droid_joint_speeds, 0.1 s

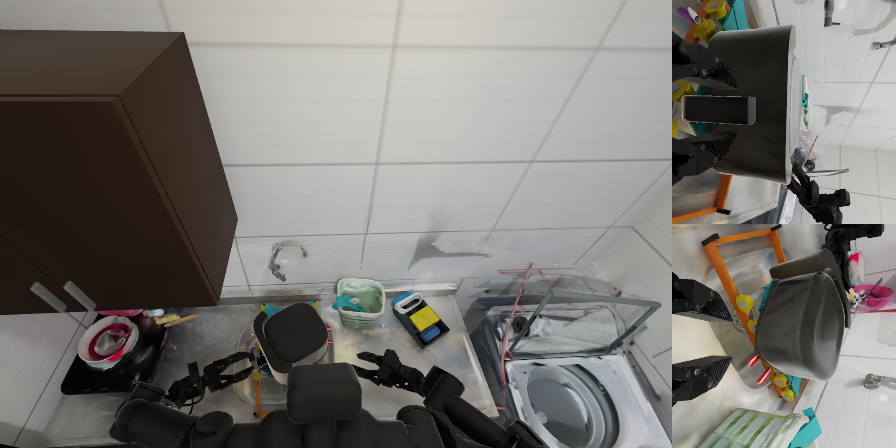R joints 27 -68 12 -127 -35 6 18, 324 -132 147, 43 75 -50, 87 -50 0, 39. L joints 126 115 45 -71 88 -78 -44, 329 282 135, 46 -88 -12, -89 -46 3, 50. Camera -107 -14 1352, 70 -3 -72, -1 -100 3

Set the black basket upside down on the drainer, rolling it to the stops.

[0.00, 0.00, 0.00, 0.00, 0.00, 0.00, 0.00, 0.61, -0.32, -0.68, -0.01, -0.45, 0.02, 0.18, -0.52, 0.51]
